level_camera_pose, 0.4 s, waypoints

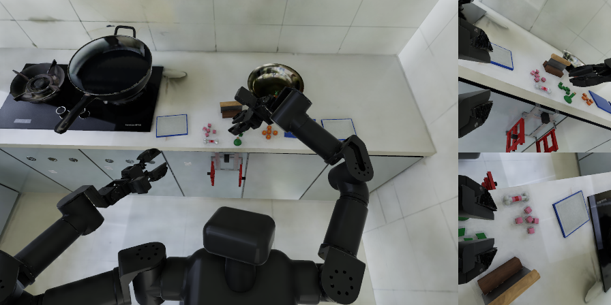R 16 890 598, -59 77 22, 34 -1 94, 29. L -266 885 439, 51 42 76, 36 70 -62, 42. Camera 961, 0 88 47, 100 0 0
R504723399441577522534499594029 L433721360551542576536570438042

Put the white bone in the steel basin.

R491726388443582502505500600030 L433721360551541576536570438043
